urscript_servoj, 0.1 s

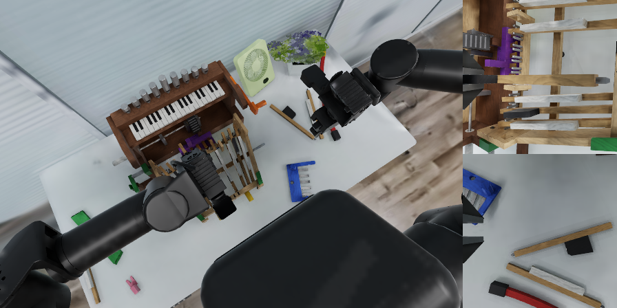R joints -92 -86 112 -119 -144 50 -58, 281 -349 153, 0 0 -100, -1 -100 0, 15. L joints -66 32 -93 -120 -57 4 -88, 388 21 174, 49 3 -87, -6 100 0, 9. Camera 163 28 848, 26 -16 -95, -52 -85 0
servoj([-1.5973, -1.5074, 1.9588, -2.0780, -2.5127, 0.8763, -1.0187]) # right
rq_move(219) # right
servoj([-1.1514, 0.5593, -1.6277, -2.0997, -0.9927, 0.0636, -1.5363]) # left
rq_move(233) # left

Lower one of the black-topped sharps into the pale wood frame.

rq_move(220) # right
servoj([-1.1694, 0.4969, -1.6589, -2.0282, -0.9908, 0.0663, -1.5049]) # left
rq_move(255) # left
